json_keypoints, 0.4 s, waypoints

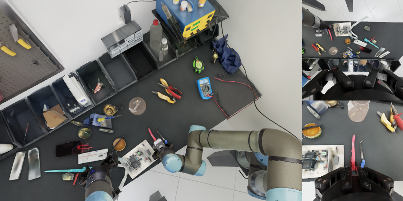R 306 102 45, 31 -5 -95, 3 -100 6, 12. L 379 360 432, 48 -2 -87, -1 100 -2, 87. Camera 259 194 1305, 24 -15 -96, -53 -85 0
{"right": {"points": [268.8, 107.5, 159.1, 305.6, 117.9, 44.3, 306.5, 86.0, 46.1]}, "left": {"points": [321.2, 361.6, 537.3, 379.0, 413.2, 431.2, 379.6, 306.2, 433.5]}}

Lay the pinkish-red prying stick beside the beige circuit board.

{"right": {"points": [269.7, 107.2, 138.0, 306.4, 112.6, 23.3, 307.1, 90.1, 24.7]}}
